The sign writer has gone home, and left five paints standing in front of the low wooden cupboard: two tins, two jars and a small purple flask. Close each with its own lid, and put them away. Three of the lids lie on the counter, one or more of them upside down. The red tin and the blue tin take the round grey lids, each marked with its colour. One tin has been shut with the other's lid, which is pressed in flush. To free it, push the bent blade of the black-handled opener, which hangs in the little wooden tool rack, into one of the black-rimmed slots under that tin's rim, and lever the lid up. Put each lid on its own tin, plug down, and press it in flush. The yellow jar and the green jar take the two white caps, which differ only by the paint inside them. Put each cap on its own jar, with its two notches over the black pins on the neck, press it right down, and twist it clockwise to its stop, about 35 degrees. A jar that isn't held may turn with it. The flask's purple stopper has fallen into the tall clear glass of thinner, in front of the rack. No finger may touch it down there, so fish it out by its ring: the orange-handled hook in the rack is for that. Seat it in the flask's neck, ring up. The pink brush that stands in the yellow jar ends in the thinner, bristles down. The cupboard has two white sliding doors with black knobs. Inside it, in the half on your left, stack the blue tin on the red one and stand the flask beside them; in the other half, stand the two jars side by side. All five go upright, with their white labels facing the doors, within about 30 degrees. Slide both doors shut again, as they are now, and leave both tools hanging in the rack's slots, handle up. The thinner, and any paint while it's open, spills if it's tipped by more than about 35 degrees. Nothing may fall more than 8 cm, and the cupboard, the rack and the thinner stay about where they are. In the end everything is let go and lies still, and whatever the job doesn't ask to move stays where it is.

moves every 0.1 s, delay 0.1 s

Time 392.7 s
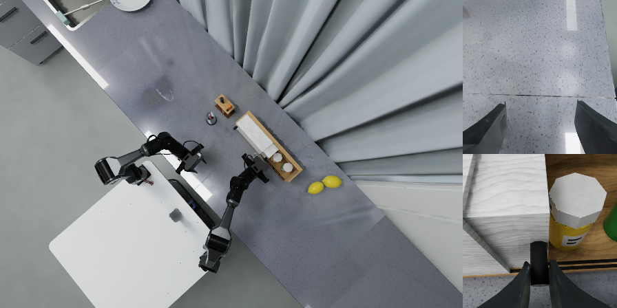C585 R542811274557565550566500425012 L464801266553571455434502425055

R531498466
R531498466
R531497467
R529497469502500499490
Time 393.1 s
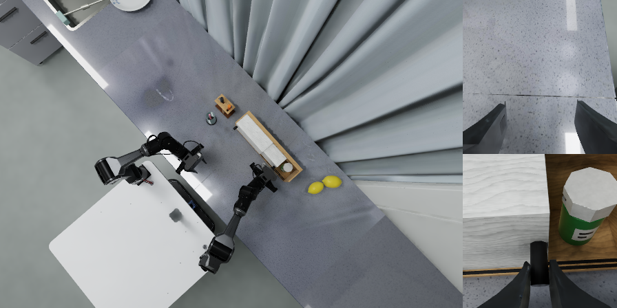C585 R551811263557565550566500425012 L464801266553571455434502425055

R521497478
R517498482
R515498485
R515498485501500499490
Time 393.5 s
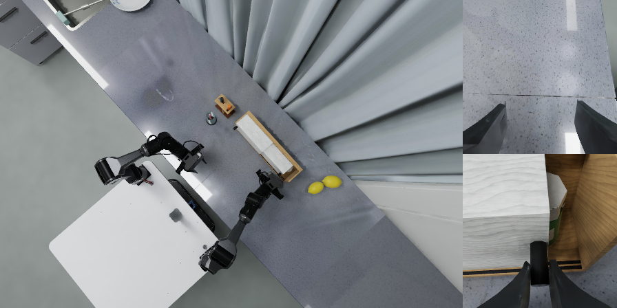C585 R558811256557565550566500425012 L464801266553571455434502425055

R513499487
R511499489
R511499490
R510499491
